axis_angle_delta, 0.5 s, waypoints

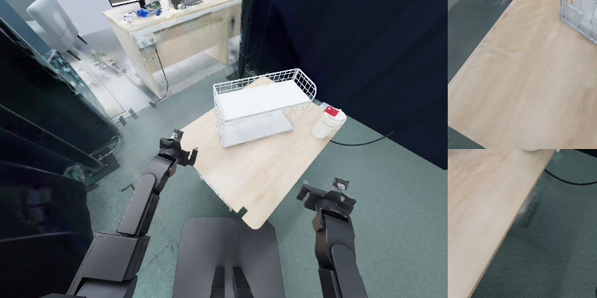R 355 -315 121, 77 -38 -52, -37 -92 12, 99. L 535 193 112, 82 -19 -54, -32 -94 -16, 100. Base. Camera 220 25 625, 50 0 -87, 1 -100 0

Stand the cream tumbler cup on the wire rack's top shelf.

right position: 17.4 -8.9 -1.2; rotation: -0.13 -0.97 -0.20 21.4
left position: 0.0 0.0 0.0; gripper: 9.9
base: 0.0 0.0 0.0
